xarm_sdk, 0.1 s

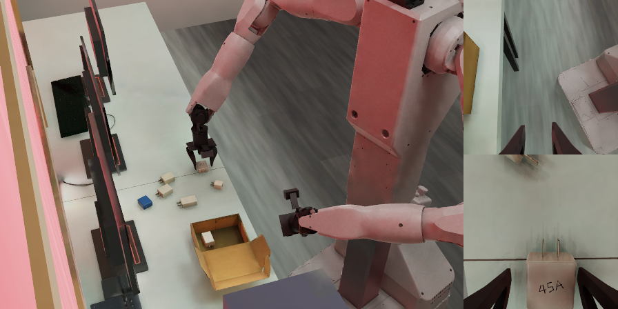R 358 -552 23, 9 23 -97, 92 -38 0, 60. L 387 -53 132, -28 -60 -75, -91 41 1, 23. Base. Head -44 60. Camera 1360 852 1548, -48 -59 -65, -78 63 0
right.set_servo_cartesian([357.9, -551.8, 22.5, -179.7, -14.1, 67.6])
right.set_gripper_position(569)
left.set_servo_cartesian([386.8, -52.7, 131.6, 179.5, -41.3, -114.1])
left.set_gripper_position(216)
base.move(0.0, 0.0, 0.0)
head.move(-43.8, 59.6)

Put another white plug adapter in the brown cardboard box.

right.set_servo_cartesian([358.2, -550.3, 20.7, -179.8, -14.1, 67.6])
right.set_gripper_position(516)
left.set_gripper_position(228)
base.move(-0.3, -0.2, 0.0)
